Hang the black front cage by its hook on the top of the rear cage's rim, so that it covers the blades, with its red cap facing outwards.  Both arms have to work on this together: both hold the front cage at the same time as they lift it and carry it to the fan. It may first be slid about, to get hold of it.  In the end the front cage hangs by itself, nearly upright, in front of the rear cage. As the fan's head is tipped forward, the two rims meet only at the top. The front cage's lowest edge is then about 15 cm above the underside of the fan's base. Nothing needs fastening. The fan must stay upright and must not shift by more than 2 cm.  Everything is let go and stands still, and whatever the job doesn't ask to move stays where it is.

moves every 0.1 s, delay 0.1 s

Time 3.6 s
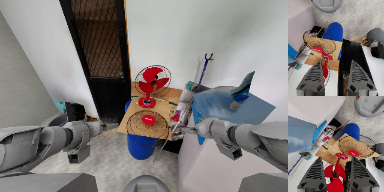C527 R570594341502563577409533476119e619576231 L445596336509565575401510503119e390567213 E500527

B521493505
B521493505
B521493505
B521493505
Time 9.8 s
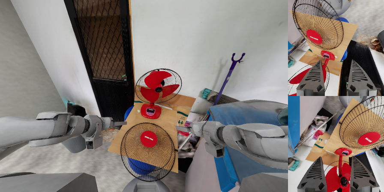C528 R569606349494566575401507486119e619579225 L458607350523569568403521511119e383558231 E500527

R497508505499503506500 L506504513499502498500
R498508506499503506500 L506504513499502498500
R499507506500503506500 L506504513499502499500
R498507505500503506500 L505504513499502499500
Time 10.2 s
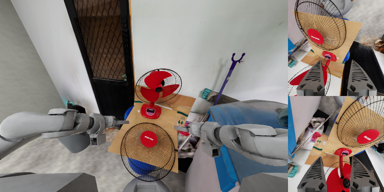C528 R568610351492566574401499490119e617581224 L461610354528570565404525514119e381556237 E500527

R498508505499503506500 L506504513499502498500
R498508506499503506500 L506505513499502498500
R498507506499503506500 L506504513500502498500
R498507505499503506500 L506504514500502498500
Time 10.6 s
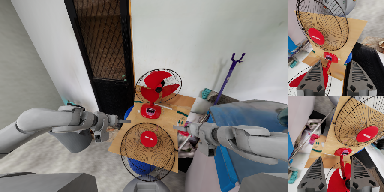C528 R568613353489567574401491494119e615584222 L464613358532571563405528516119e380554243 E500527

R498507505499503506500 L506504513499502498500
R498508506500503506500 L505503514499502498500
R498508506500503506500 L506503513499502498500
R498508505499503506500 L506503513499502498500
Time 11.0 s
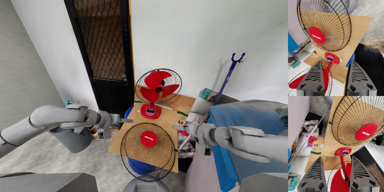C528 R567616355487566574402483498119e612586222 L467616363536572560407531518119e380552249 E500527

R498507505499503505500 L507503514500502498500e502505514
R498507506499503506500 L507502514500502498500e503510514
R499507506499503506500 L507501514500503498500
R499508506499503506500 L506502514499503498500
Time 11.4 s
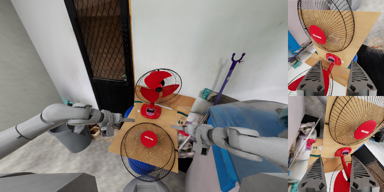C528 R566620357484566573403475502119e610588221 L470619367540572557408535520119e381553255 E500527

R498508506500503506500 L506503514499502498500
R498507505500503506500 L506502514500502498500e504510514
R498508505499503506500 L507502514500503498500e505512513
R498508505499503505500 L509503512499503497500
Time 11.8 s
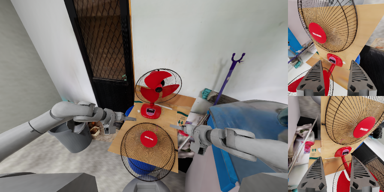C528 R565623359482566573406467506119e607590220 L472621371544572554410538523119e382555261 E500527

R498507506499503506500 L508502513499502497500
R498507506499503506500 L507503513499502498500
R497508505499503506500 L507503513499502498500
R496507505499502506500 L508503513499503498500
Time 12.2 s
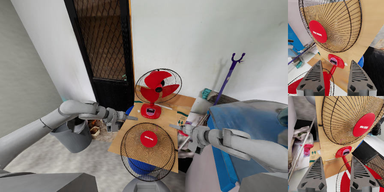C528 R564627361480565573409461510119e604592221 L475624375548571551412542524119e384559267 E500527

R497507506499503506500 L508504513499503498500
R497508505499503506500 L508503513499502497500
R497507505500503506500 L509504512499502497500
R498507505500503506500 L509505511499503498500
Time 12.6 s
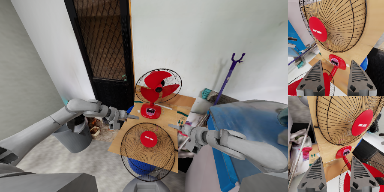C528 R563630363477564573413454514119e602594221 L478626380552571548415545526119e387561272 E500527

R498508505499503506500 L509504511499503498500
R498508506499503506500 L508504512499503498500
R497507506499503506500 L508504511499502498500
R497507505499502506500 L508503511499502498500
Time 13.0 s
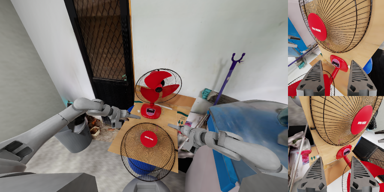C528 R563633365476563573417447518119e599596221 L481629384555570545417548528119e390563278 E500527

R496505504499502506500 L508504509499502498500
R496505503499502505500 L506503507499502498500
R497504503500502504500 L506503506
R497504503500501504500 L505503506499502499500
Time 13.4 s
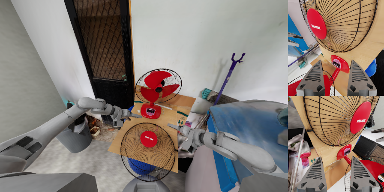C528 R562636366473563573421442521119e597597221 L484631388558569542419550529119e392564282 E500527

R498504503499501503500 L506503505
R498504502499501503500 L505502505499502498500
R498503502500502503500 L505502504
R498503502500501503500 L503502504
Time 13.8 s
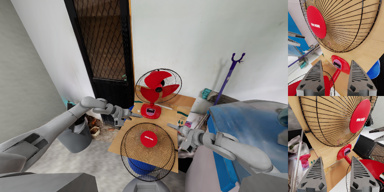C528 R562637367472562573424439522119e596598222 L485632390560569540420553530119e394564285 E500527

R499503501499501502500 L504503503
R499502501499501502500 L504503502499501499500e501495506
R497502501 L504502502e500494507
R498502501500501503500 L501498505
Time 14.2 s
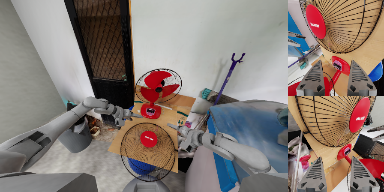C528 R561639368472562573425438524119e595598222 L486634391561569539421553530119e395564288 E500527

R498501502 L503498503500501499500
R499502501 L503500502
R498502501 L502501502
R499501501500501502500 L503501501500501499500
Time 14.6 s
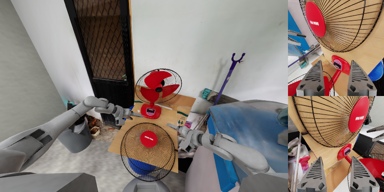C528 R561639368471561574427436524119e594599222 L487633393562568539421554530119e395563289 E500527

R500501501 L503502500
R499501501 L502502501
R499502501 L503502501499501500500
R499502501500501501500 L503501502e501495506
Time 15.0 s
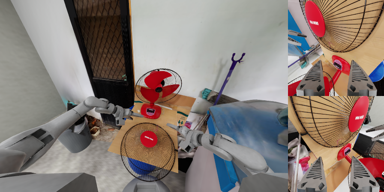C528 R561640369471561574428435525119e593599222 L487634393563568538422555531119e396563290 E500527

R500501501500501502500 L503501501
R499501501 L501497503
L502499502500501498500
R499501501499500502500 L503500501
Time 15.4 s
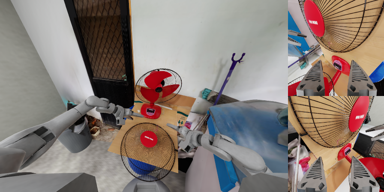C528 R561641369471560574429434525119e593599222 L488634394563568537422555531119e396562291 E500527

L501500502
L502500501
hold
hold
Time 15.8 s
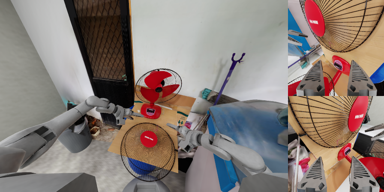C528 R561641369470560574430433526119e593599223 L488634394564568537423556531119e396562292 E500527

hold
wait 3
R499505502 L501506501
R497511503 L502511502
R496514505 L503513502
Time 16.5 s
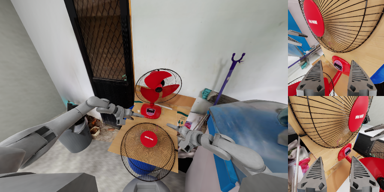C528 R560642370470561573430433526119e592600223 L489636394564568537423555532119e397562292 E500527

R497513506 L503514502
R497512506 L503514502
R497513506 L503514501
R497513506 L503515501
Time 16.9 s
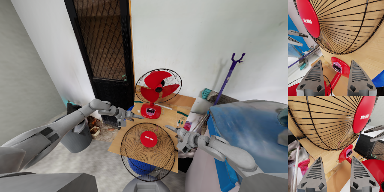C528 R559648371469561573430433526119e591601224 L490641395564568537423555532119e399564293 E500527

R497513505 L502515501
R497513505 L502516501
R497513506 L503515501
R495509499 L501510495
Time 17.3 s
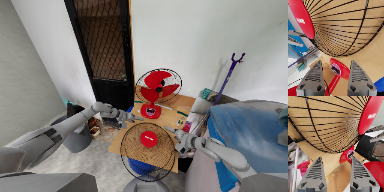C528 R558654373469561573430433526119e589602225 L490647396564568537423555532119e400565294 E500527

R493505493 L499507489
R491505488 L497506485
R490505486 L496506484
R492504488 L497505486
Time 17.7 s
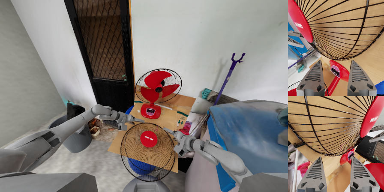C528 R556656371470561574430433526119e588602223 L490650393564568537423555532119e399567292 E500527

R492503488 L496504486
R492501487 L494501486
R491501486 L493502484
R490501485 L493502483498499500500
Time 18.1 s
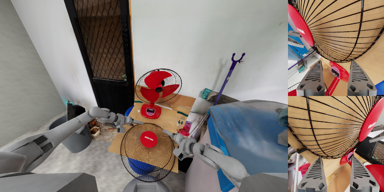C528 R553656366470561574430434526119e587600218 L488650388564567537423555532119e396567287 E500527

R489501485 L493502483
R489502484 L493502483
R491502487 L495503485
R491502486 L495503485
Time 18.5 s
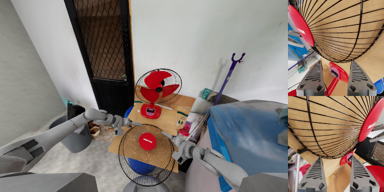C528 R551656362470560574430434526119e585599214 L485650384563568537422555531119e393566283 E500527

R489501485 L494502483
R488501484 L494502482
R489501484 L495502482
R489502484 L495502482e493499484
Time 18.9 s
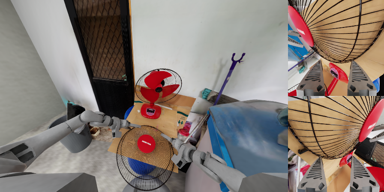C528 R548656357470561574430434526119e584597209 L482651379563568538422555531119e390564279 E500527

R489502484 L495502481e493499484
R491501487 L496505482
R490501487 L496505482
R489501485 L495504481
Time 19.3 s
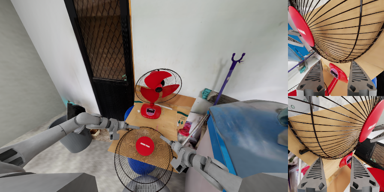C528 R546657353470561574430434526119e583595205 L479650375563568538422555531119e388563274 E500527

R488501484500498501500 L495503480
R488501483 L495503480
R488501483 L496503480
R488501483 L496503480
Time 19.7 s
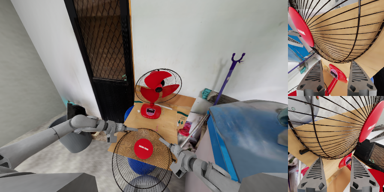C528 R543657348469560574430434525119e582592201 L476651370563568538422555531119e386560270 E500527

R490501486 L497503482
R497498489 L495500488
R504495490 L493496493
R509493492 L490493498
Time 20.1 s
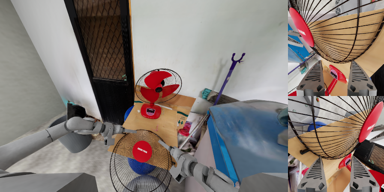C528 R542656344469560574430433525119e582590197 L474650366563568538422555531119e384557267 E500527

R509494492 L489492499e498497494
R508493491 L488491500e498499493
R508493491 L490496497
R509493491 L489496498
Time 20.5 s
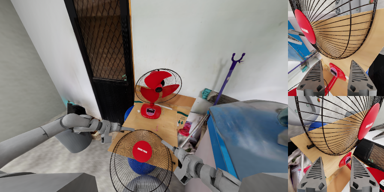C528 R547654341469560574430433525119e585587195 L469646367564567537423556531119e383555266 E500527

R506495493 L490496499
R503497491498497501500 L490497495
R503497488497495501500 L489497491497500500500e498498493
R503497486497494501500 L489497489497500500500e498499493
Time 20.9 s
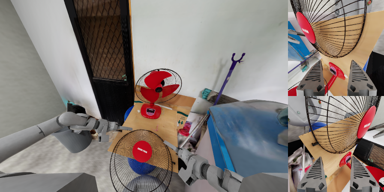C528 R550652339467561572430433525119e588584193 L465644367563568537422555531119e382553265 E500527

R502497486496494501500 L491500487496501499500
R503498486496494501500 L489500487496501499500
R501499489497496500500 L490499492
R498503489497495501500 L494501489497501500500e500504495
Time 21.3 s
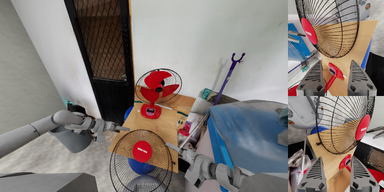C528 R552650335461564567429433523119e595582195 L461642364564569535423557530119e382552263 E500527

R496503488496493502500 L496503485496502499500e501507495
R496504487495492501500 L496507481495502499500
R495504489495492501500 L495506483495501500500
R496504490495492501500 L494506484496501500500
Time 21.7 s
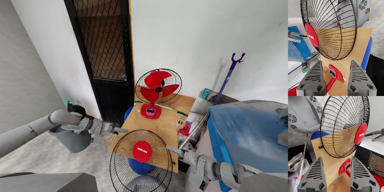C528 R551651330454567559429433520119e601580198 L459643359565570530424558529119e382552261 E500527

R497504490495492501500 L495504483496501500500e500502495
R496504490495492501500 L494505483496501500500e500504494
R496504490495492501500 L496508481495502500500
R497503491495492501500 L496507482495502500500
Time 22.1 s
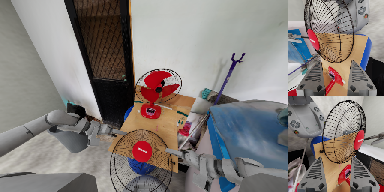C528 R549653326447569548428433517119e608580204 L457644354566571526425560527119e381552260 E500527

R497503491495492501500 L494506483496501500500
R497503491495492501500 L493505484496501500500
R497504490496492501500 L494506483496502500500
R496504490496492501500 L494506483496502500500
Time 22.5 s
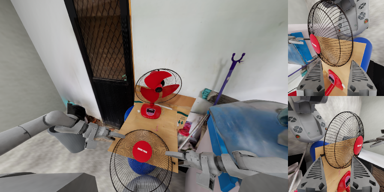C528 R548654322441571537428433514119e614579212 L455645349567571522426562526119e381550259 E500527

R495503489495492502500 L493507482495501500500
R495503490495492502500 L493507482495501500500
R496503490495493501500 L494505484496501500500e500501497
R497502494497496501500 L495504489e500503497
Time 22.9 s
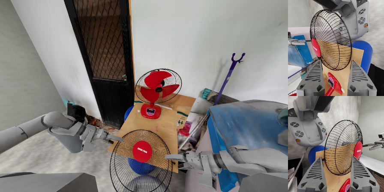C528 R546656318436572526428432511119e618578219 L453646343567572517426563524119e380549259 E500527

R498502495497496501500 L498504488497501500500
R496502493497494501500 L497504487497501500500
R497502494497494501500 L495504487497501500500
R497502494497495501500 L495504488497501501500
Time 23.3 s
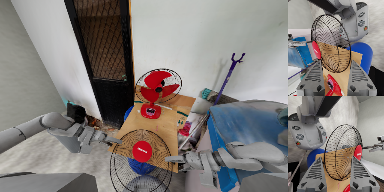C528 R545657315433572518428431510119e621577225 L452647339568572514427564523119e380549258 E500527

R498501494497496501500 L496504490497501501500
R498501495498496501500 L497503490
R498501496498497501500 L497502492498501500500
R498501497498497500500e509490511 L497503492
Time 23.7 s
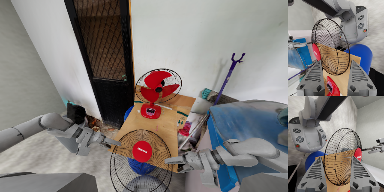C528 R544657313432572511428431508119e623576230 L450648336568573511427565522119e380548258 E500527

R498501496498497501500e509489512 L497502494498501500500
R500502498499497500500 L497502494
R500503498499498500500 L497501495
R499502497499498500500 L497501495
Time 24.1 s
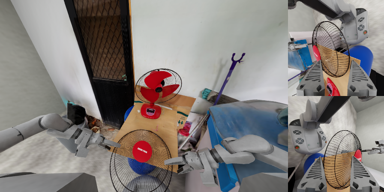C528 R543657312430572507429430507119e625574234 L450649334568573510427565521119e380547258 E500527

R499502497499498500500 L498502494498500500500
R499501497499498500500 L499502495e500504500
R499501497499498501500 L498501496
R498501497499498501500 L499500496
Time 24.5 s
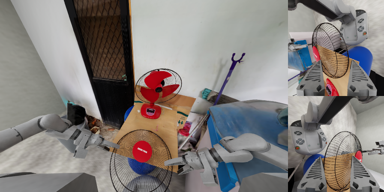C528 R543658311430571504429430506119e626573236 L449649333568573509427565521119e380547258 E500527

R500502498e503496507 L499502494498501500500
R500501498499498500500e503496507 L499502495
R500502497 L498499499
R499501499499499500500 L498500498
